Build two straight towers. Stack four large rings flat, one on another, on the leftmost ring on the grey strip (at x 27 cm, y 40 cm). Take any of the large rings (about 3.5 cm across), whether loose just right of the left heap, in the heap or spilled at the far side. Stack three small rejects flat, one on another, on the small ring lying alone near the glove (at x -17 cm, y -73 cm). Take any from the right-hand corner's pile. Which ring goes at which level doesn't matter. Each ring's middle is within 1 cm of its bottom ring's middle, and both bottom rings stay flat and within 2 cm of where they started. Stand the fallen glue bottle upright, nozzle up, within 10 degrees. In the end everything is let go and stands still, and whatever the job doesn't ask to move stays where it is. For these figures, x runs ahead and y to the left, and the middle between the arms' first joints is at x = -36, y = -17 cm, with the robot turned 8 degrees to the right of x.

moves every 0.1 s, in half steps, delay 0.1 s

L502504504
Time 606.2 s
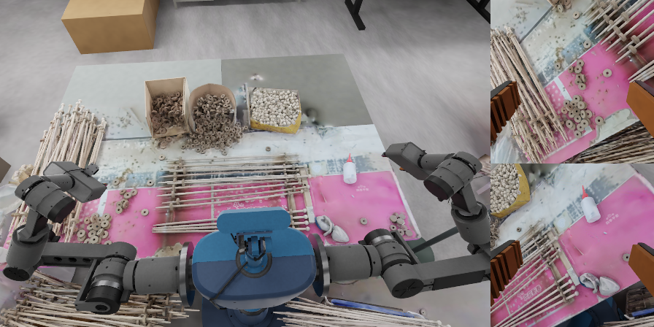C557 R621694378497582557580536452068 L378695362493582556579539453068

L503514514498504498500
L508528527494508496500
L511544539492508493500
L513558547490510493500
L514572553487512491500
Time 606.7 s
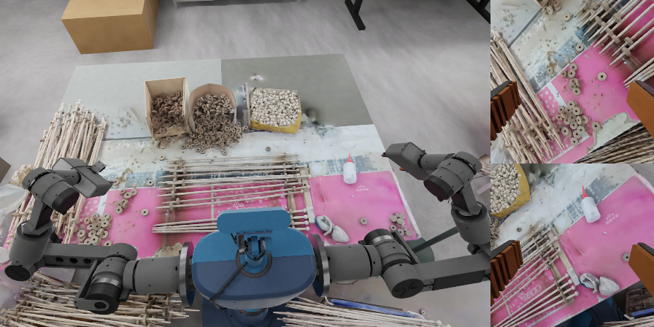C557 R621694378497582557580536452068 L380703369499585552578533446068

L514588555487512489500
L512602553487512489500
L511614549487512489500
L507624543487510489500
L502632532487508491500
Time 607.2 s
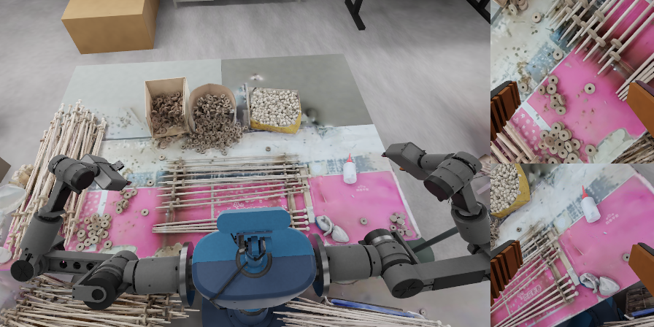C557 R621694378497582557580536452068 L384732384516591539573516433068

L498638522488508493500
L495640510488506493500
L492640497488506495500
L489634487490506497500
L487624479490504497500
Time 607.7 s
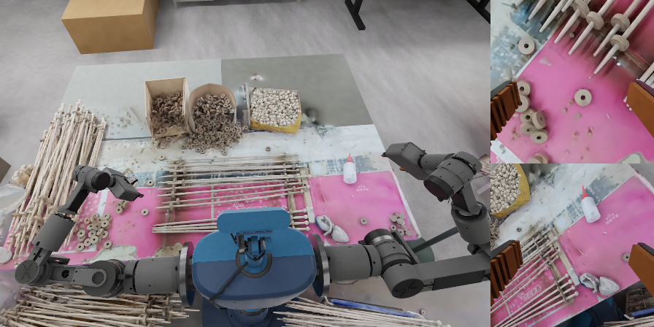C557 R621694378497582557580536452068 L383769386523593528568505427068

L486612473492504499500
L486598469494504500500
L488578471494502500500
L492556477
L495532486
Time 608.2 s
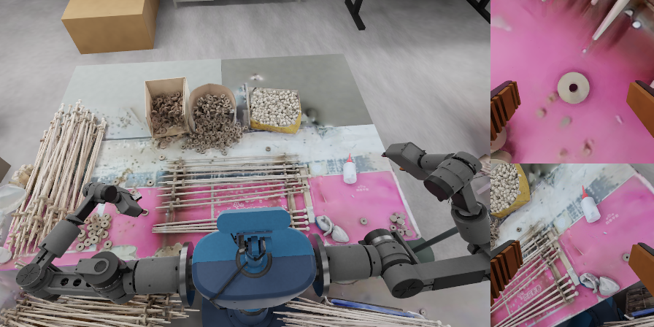C557 R621694378497582557580536452068 L380793380525594522567499426068

L496512494
L498504498
hold
hold
hold
L498512502500502502484
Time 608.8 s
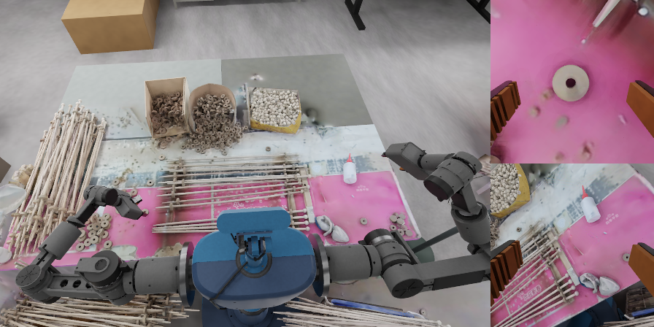C557 R621694378497582557580536452068 L380794379525594522567499426068

L500524504500502502484
L504528504500500500495
L504528504
L502522504
L502522502
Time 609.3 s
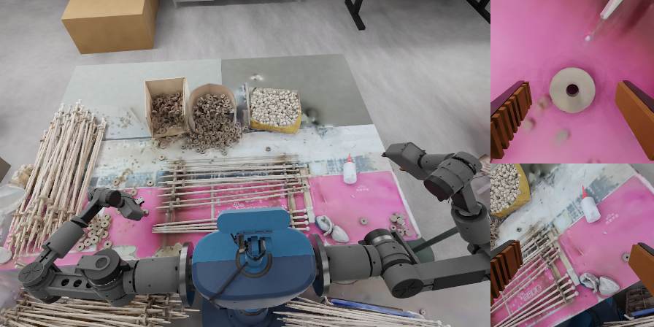C557 R621694378497582557580536452068 L380801380525595521567499426053

L500528500
L500520498
L500512498
L500506500500502500474
L500502500500502500474
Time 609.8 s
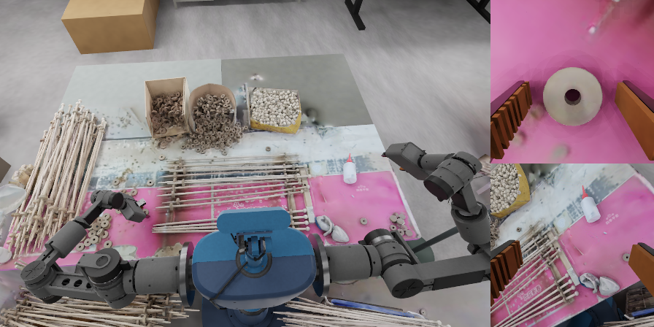C557 R621694378497582557580536452068 L380805380525595521566500425034

L500500500500500500493
L500500500500500500494
L500500500500500500494
L500500500500500500494
L500488500500500500504
L500476500
L500474500
L500472500
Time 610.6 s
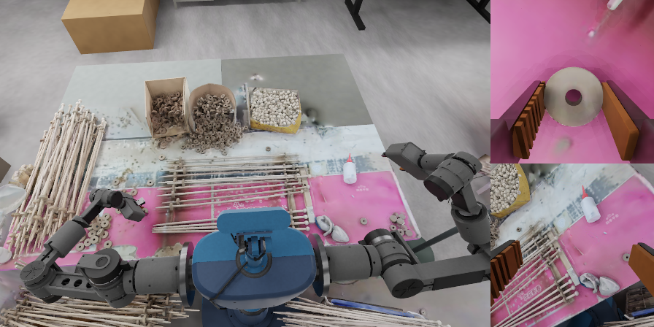C557 R621694378497582557580536452068 L380801380525595521566500425034

L498478500
L498480500
L500474500
L500472502
L500472502
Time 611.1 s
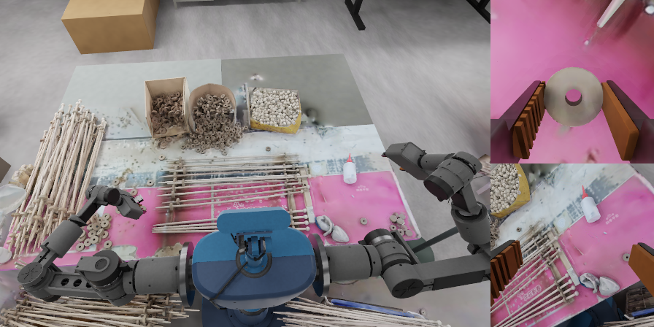C557 R621694378497582557580536452068 L380794380525595521566500425034

L500480500
L500492500
hold
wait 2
L494500506500496500500
L474502524500484502500
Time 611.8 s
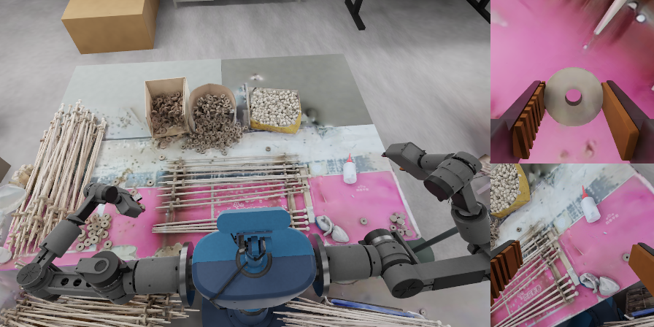C557 R621694378497582557580536452068 L380792380525595521567499426034

L453504545498468502500
L436504562498456502500
L423504573498448502500
L415502576498442502500
L413500576500438502500
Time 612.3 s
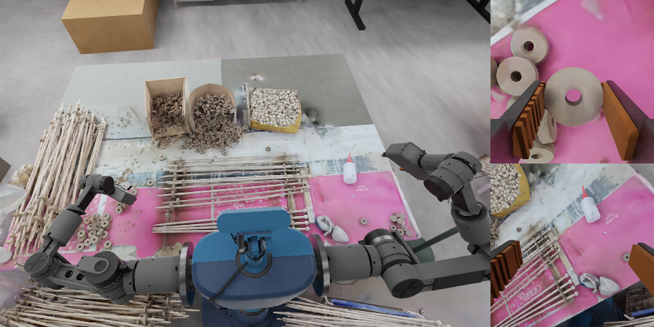C557 R621694378497582557580536452068 L361793397512595527593499464034

L415500570502438502500
L419498563502440502500
L428496553502446500500
L443496540504454500500
L460496527504466500500
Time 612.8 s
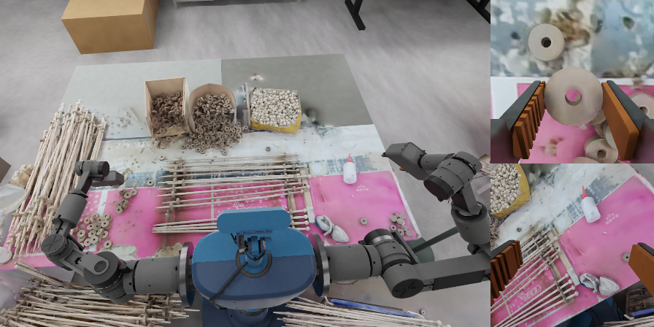C557 R621694378497582557580536452068 L340792413494595531598500519034

L477496516502482500500
L491498507500494500500
hold
hold
hold
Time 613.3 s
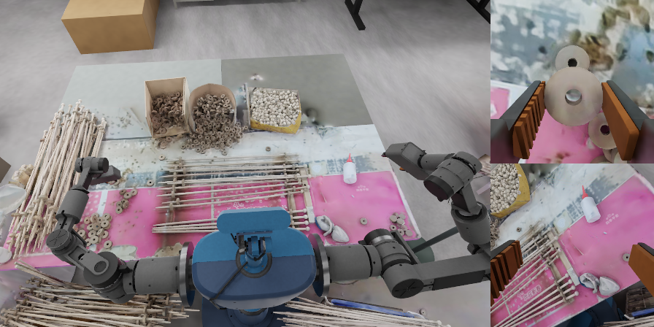C557 R621694378497582557580536452068 L337792415492595531596500527034

hold
L500510506
L497522510
L499526512
L499524514
L499524514
L499524512
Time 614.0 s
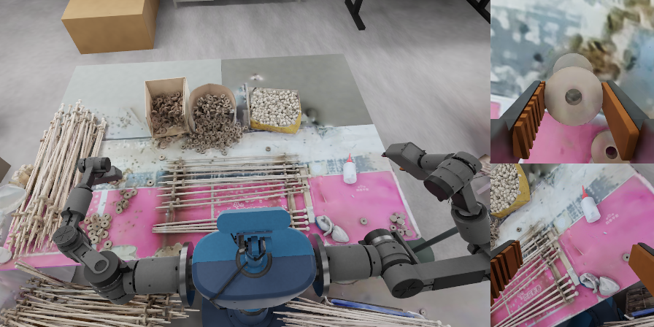C557 R621694378497582557580536452068 L336798418491595531596500527034

L499518510
L499514508
L499514510
L500510506
L502506502
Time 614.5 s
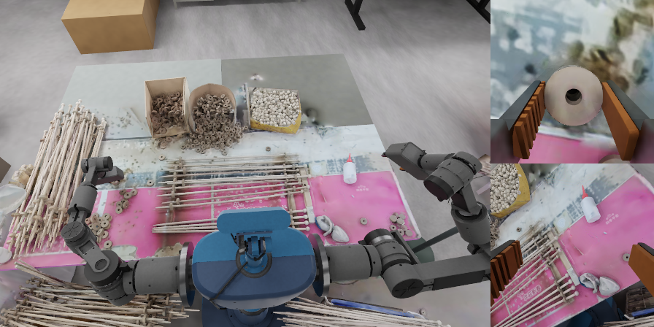C557 R621694378497582557580536452068 L336801420491595531596500527034

L500504500500500500519
L500502500500500500519
hold
hold
hold
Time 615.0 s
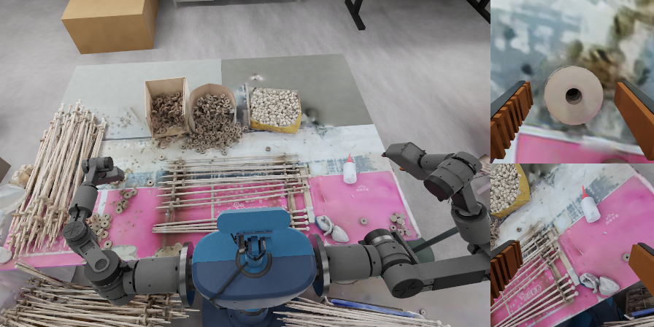C557 R621694378497582557580536452068 L336802421491595531596500527052

hold
L500488500
L500476500
L498472500
L498472500
L500472500
L500472500
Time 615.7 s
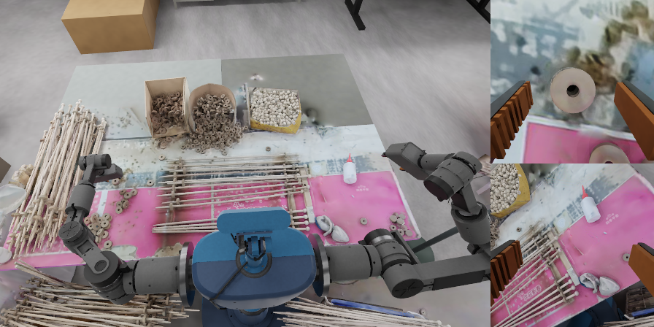C557 R621694378497582557580536452068 L336795421492595531596500527052

L498478500
L498490500
hold
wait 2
L504500500500502500500
L518502501498512500500
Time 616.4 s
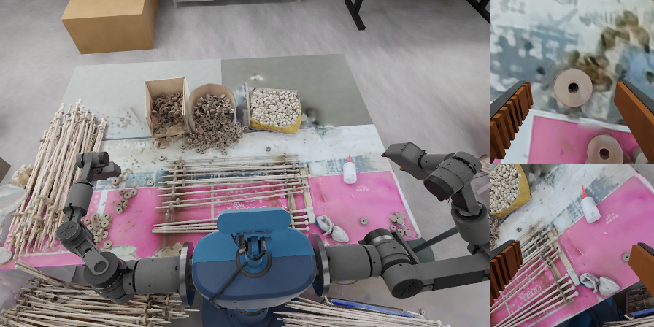C557 R621694378497582557580536452068 L336793421492595531596499527052

L534504502498524500500
L548504505496534500500
L560502504496542500500
L572502505498548500500
L576502503498552500500
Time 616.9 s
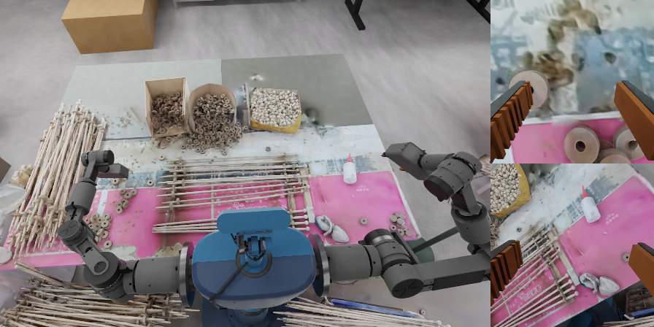C557 R621694378497582557580536452068 L349793421502595530600501491052

L578500501498554498500
L580500500500556498500
L578498497500554498500
L573496495502550496500
L565496494504544496500
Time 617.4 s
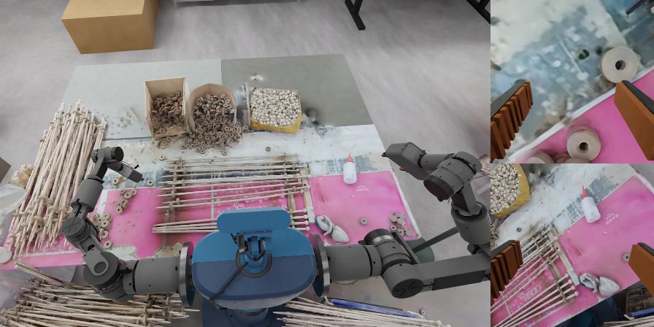C557 R621694378497582557580536452068 L371793421518595525581500441052

L551496493502536498500
L538496495502526498500
L524498498502514498500
L508500499
hold
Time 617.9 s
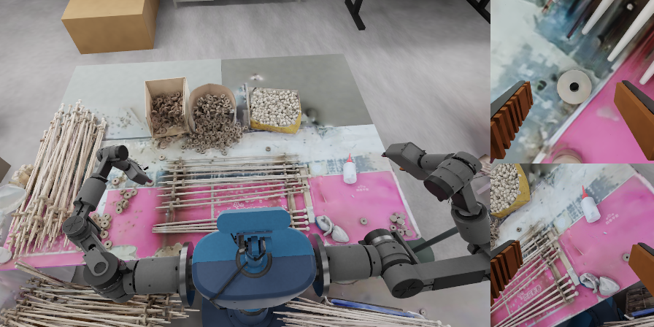C557 R621694378497582557580536452068 L379792420524594522567500426052

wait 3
L500512500
L500524500
L500528500
L500528500
L500528498
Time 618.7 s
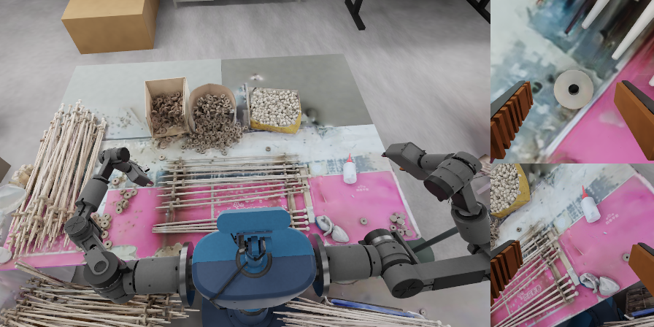C557 R621694378497582557580536452068 L379798420525594522567500425052

L500524498
L500524500
L500526500
L500520500
L500512500
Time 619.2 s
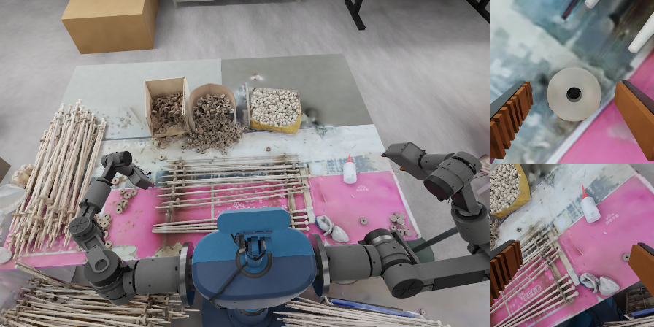C557 R621694378497582557580536452068 L379804420525594522567500425052

L502506500500500500475
L502502500500500500475
L500500500500500500493
L500500500500500500494
L500500500500500500494
L500488500500500500504
L500476500
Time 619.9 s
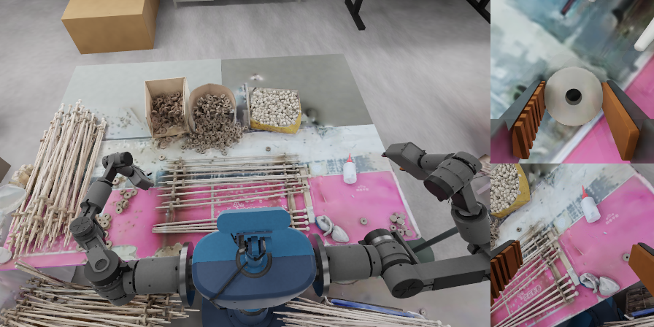C557 R621694378497582557580536452068 L379804420525594522567500425034

L500472500
L498472500
L498480500
L498480500
L500476500
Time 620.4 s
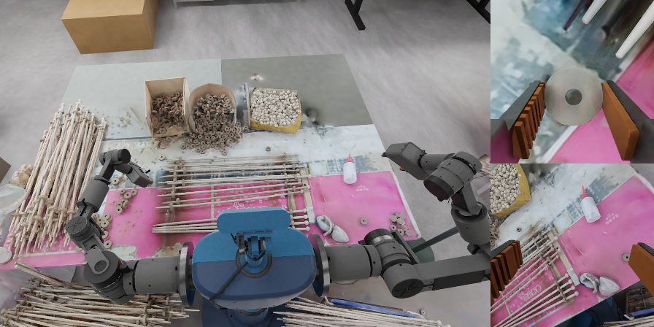C557 R621694378497582557580536452068 L379798420525594522567500425034

L500474500
L500472500
L500480500
L498492500
hold
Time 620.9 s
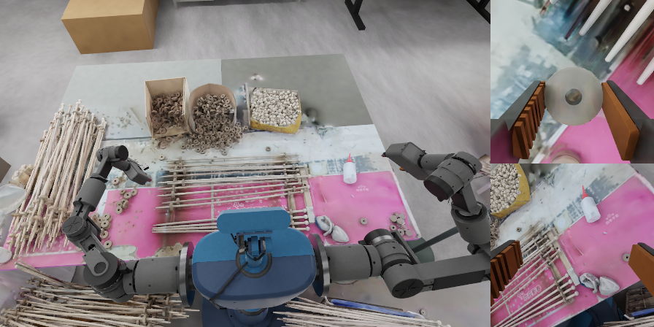C557 R621694378497582557580536452068 L380792420525594522567500425034

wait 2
L496500500500498500500
L484502499498490502500
L470502500496478502500
L458504497496468502500
L448504496498462504500
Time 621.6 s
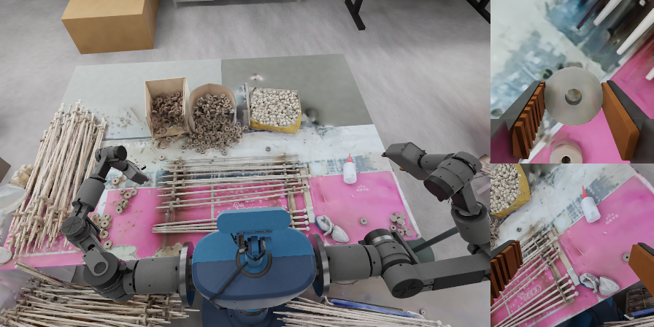C557 R621694378497582557580536452068 L375792419521595523576499435034

L440502494498456504500
L432502493498452502500
L428502491500450502500
L429500489500448502500
L429498489502450502500
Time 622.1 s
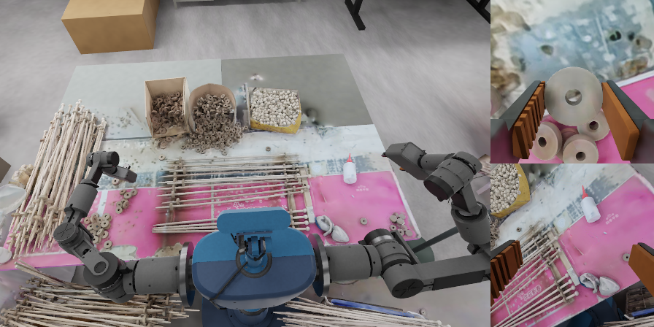C557 R621694378497582557580536452068 L355793417506596528598500481034

L435496489504452500500
L439496488504456500500
L445496488504462500500
L457496491504468500500
L468496492502476500500
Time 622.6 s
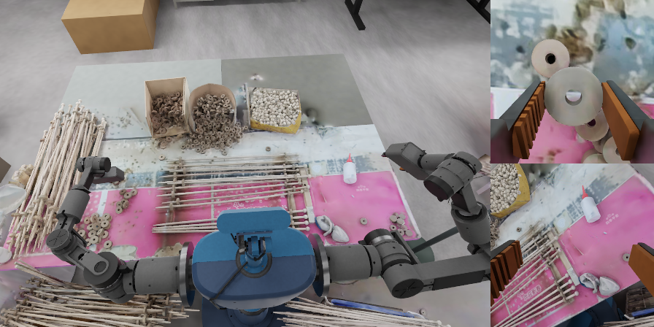C557 R621694378497582557580536452068 L341792415495595531598500519034

L482498495502488500500
L494500500
hold
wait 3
L497508508
L493516516
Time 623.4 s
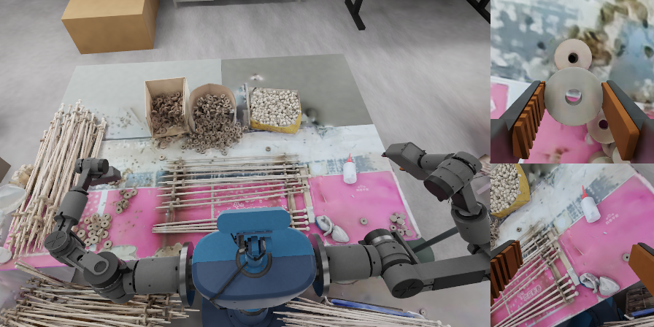C557 R621694378497582557580536452068 L337792415492595532596500527034

L495520518
L497520518
L497518516
L497516516
L499510510
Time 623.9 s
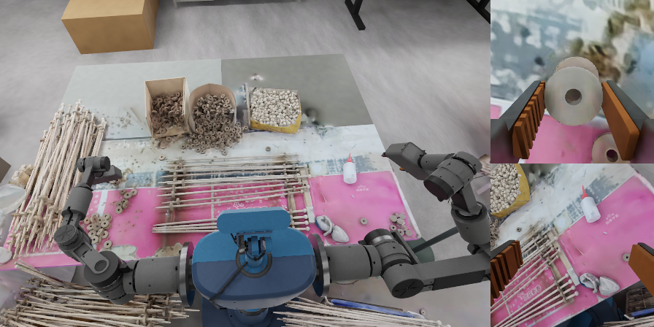C557 R621694378497582557580536452068 L335797419492595532596500527034

L501510508
L497512508
L500510506
L502508502
L502504500500500500515
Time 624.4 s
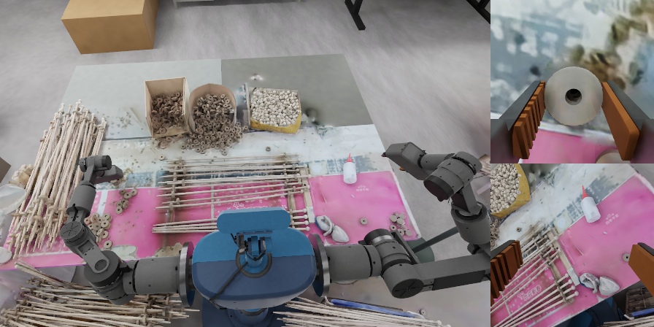C557 R621694378497582557580536452068 L335799421492595532596499527034

L500500500500500500515
hold
hold
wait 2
L500488500
L500476500
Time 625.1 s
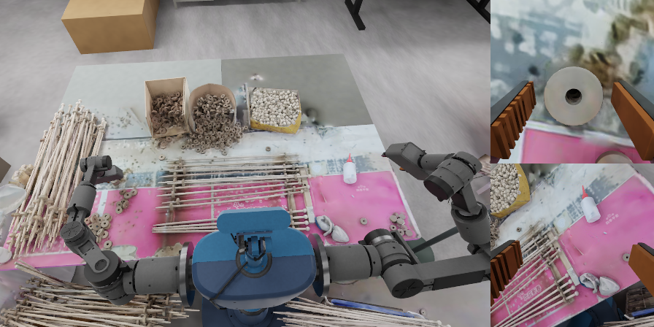C557 R621694378497582557580536452068 L335799421492595532596499527048

L500472500
L500472500
L498474500
L498486500
L500496500
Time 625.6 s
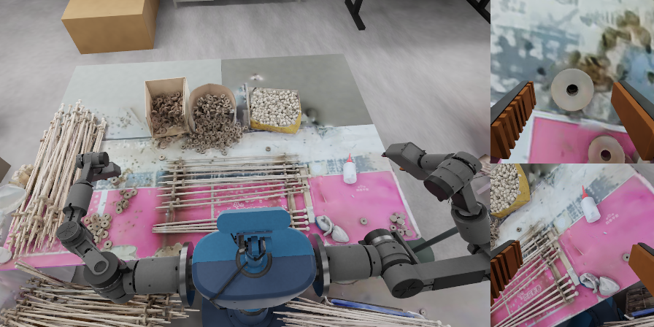C557 R621694378497582557580536452068 L335793421492594532596499527048

hold
hold
hold
L502500498
L509502491498498500500
L519504481498496500500
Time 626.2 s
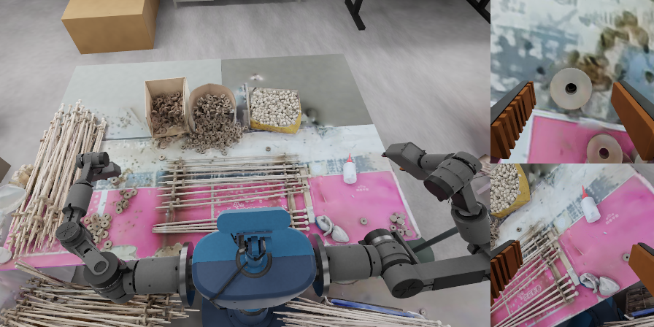C557 R621694378497582557580536452068 L336792420492595531596499528048

L528504474498496502500
L532504466498496502500
L541502461498494500500
L543500455500494500500
L543498453502496502500
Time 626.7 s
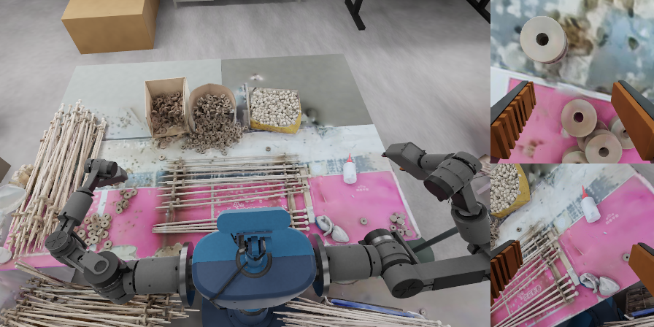C557 R621694378497582557580536452068 L347793411490595530594500534048

L543496455502496502500
L539496463502496500500
L528496470502496500500
L517498481
L507500492
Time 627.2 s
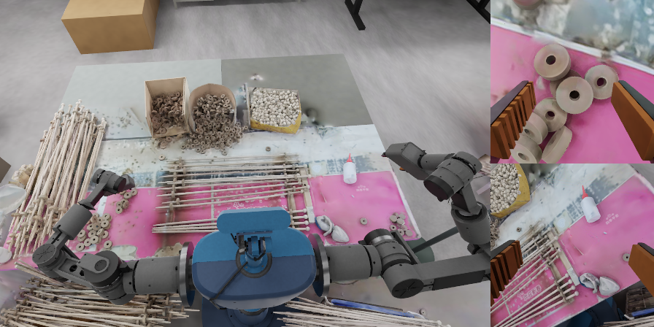C557 R621694378497582557580536452068 L355792402488594531593500537048

hold
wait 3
L500512498
L500524498
L500526498
L500526496
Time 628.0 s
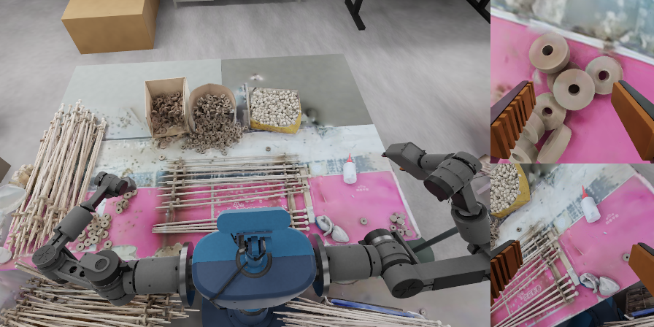C557 R621694378497582557580536452068 L356796401488594530593500537048

L500526498
L500524500
L502516500
L502510500
L500510500
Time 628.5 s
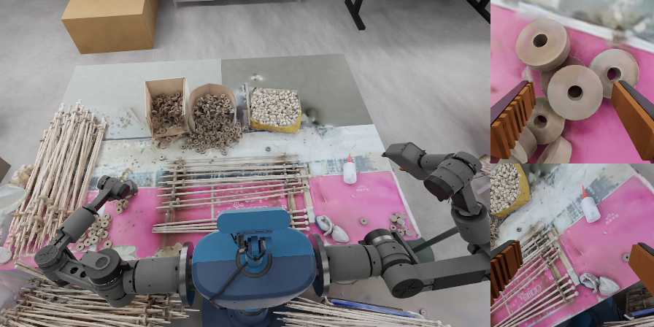C557 R621694378497582557580536452068 L356801401488595530593500537048

L500506500500500500479
L500500500500500500479
L500500500500500500493
L500500500500500500494
L500500500500500500494
L500488500500500500504
L500476500
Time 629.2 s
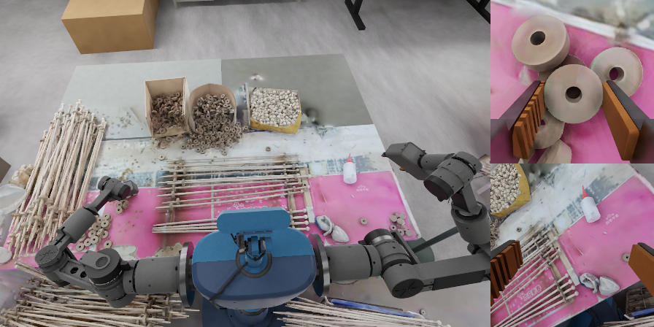C557 R621694378497582557580536452068 L355801401488594530593500537034

L500472500
L500472500
L500472500
L500472500
L500482502
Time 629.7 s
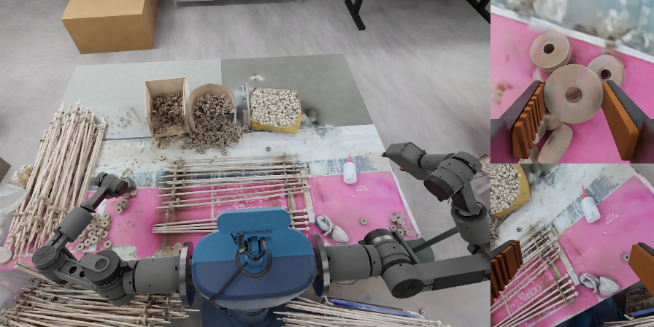C557 R621694378497582557580536452068 L355795401488594530593500537034

L500494500
hold
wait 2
L494500506
L481500517500496500500
L466500530500490500500
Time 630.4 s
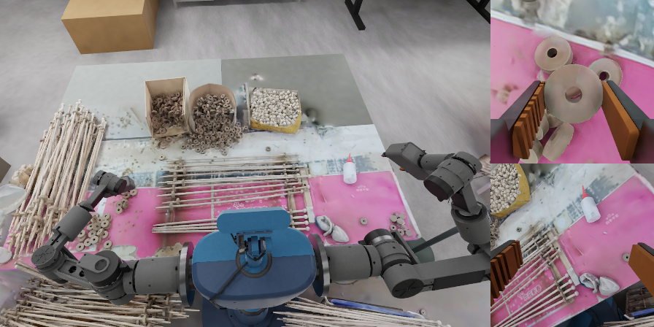C557 R621694378497582557580536452068 L353793402487594530592500539034

L455500539500488500500
L453498541500488500500
L455496539500488500500
L461496535500488498500
L470496526500490498500
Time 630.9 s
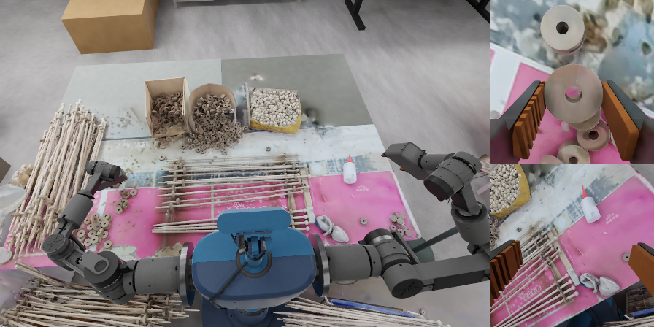C557 R621694378497582557580536452068 L341792412484595528587500549034

L483498515
L496500506
hold
hold
hold
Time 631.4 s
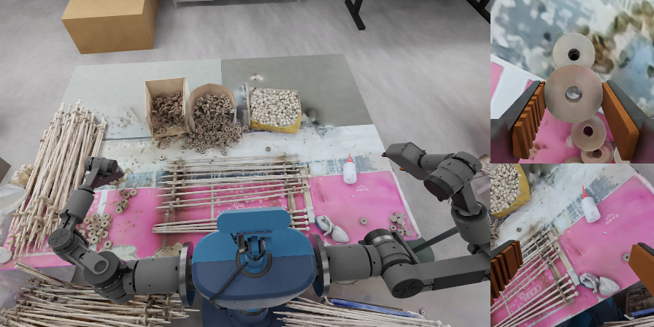C557 R621694378497582557580536452068 L339792414484595528586500551034

hold
L495504510
L489510517
L491512519
L493510518
L493508516
L495506510
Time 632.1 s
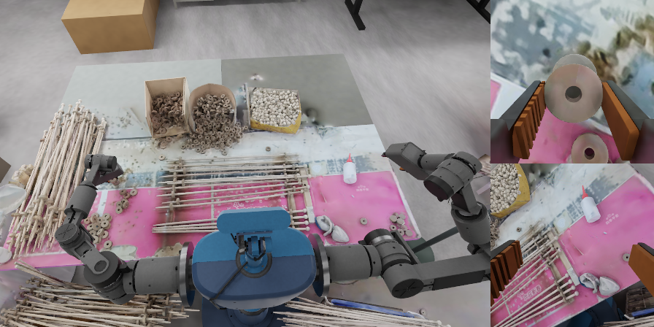C557 R621694378497582557580536452068 L336794419484595528586500551034

L497508508
L495512508
L498508504
L502506500
L500506500
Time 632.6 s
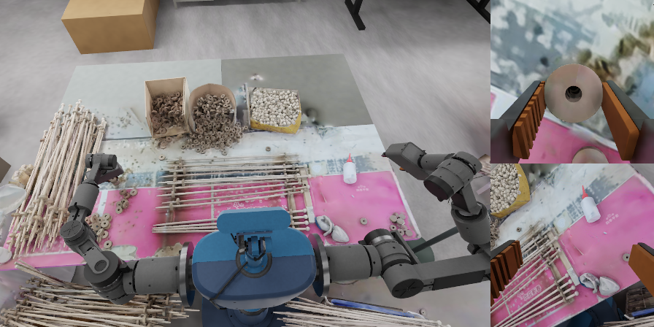C557 R621694378497582557580536452068 L335796420484595528586500551034

L500504500500500500514
L500500500500500500513
hold
hold
hold
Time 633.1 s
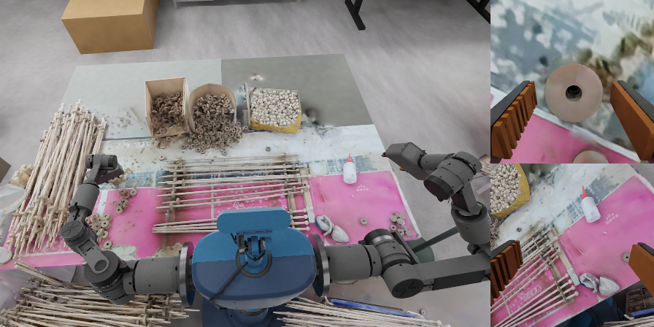C557 R621694378497582557580536452068 L335797420484595528586500551047

hold
L500488500
L500476500
L500472500
L500472500
L498482500
L498494500
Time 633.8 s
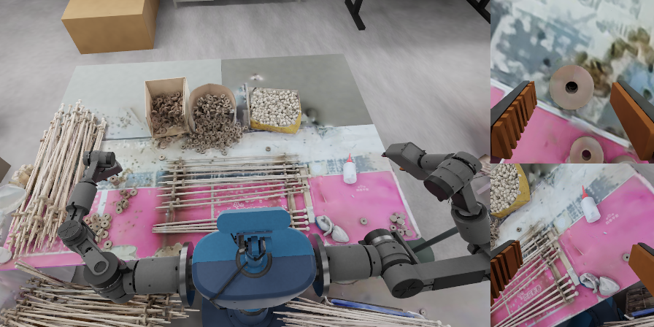C557 R621694378497582557580536452068 L335791420484595528586499551047

hold
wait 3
L504502498498506500500
L510504495496516500500
L515504493496522500500
L517504489496526500500
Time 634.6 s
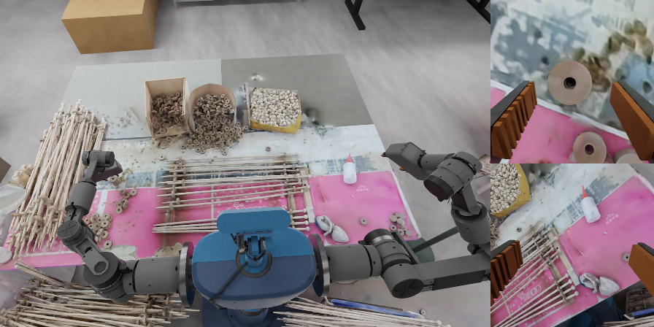C557 R621694378497582557580536452068 L337791419487595528591501541047

L523506488496532498500
L525506486496536498500
L527506484496538500500
L529506484496542498500
L531504482498544498500
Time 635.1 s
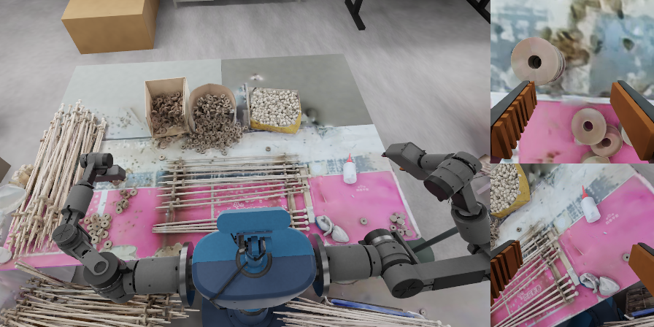C557 R621694378497582557580536452068 L345793415498596527600501504047

L533502482498544498500
L533502482500546498500
L533502482502544496500
L531500480502542496500
L531500482502542498500
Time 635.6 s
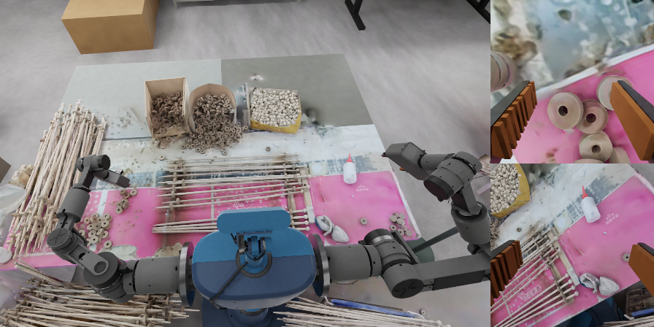C557 R621694378497582557580536452068 L353793411510596526594499465047

L527500484504538498500
L525498486504532496500
L521498487504528496500
L519498489504522498500
L513498493502516500500
